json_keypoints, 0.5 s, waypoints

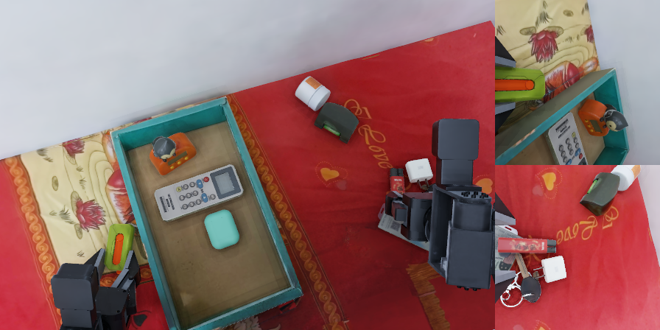R 292 -255 74, 44 -15 -88, -32 -95 0, 48. L 351 182 21, 76 -30 -57, -36 -93 0, 37. Camera 145 44 840, 34 -11 -94, -30 -95 0
{"right": {"points": [239.0, -236.9, 179.9, 303.1, -222.8, 73.9, 281.4, -286.9, 73.8]}, "left": {"points": [259.5, 218.2, 89.8, 340.8, 155.9, 21.2, 361.3, 208.6, 20.9]}}

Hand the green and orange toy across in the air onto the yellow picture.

{"right": {"points": [235.6, -233.2, 162.3, 306.2, -222.6, 60.2, 283.9, -285.8, 60.2]}, "left": {"points": [259.3, 218.5, 89.2, 337.8, 149.0, 20.7, 363.9, 215.8, 20.4]}}
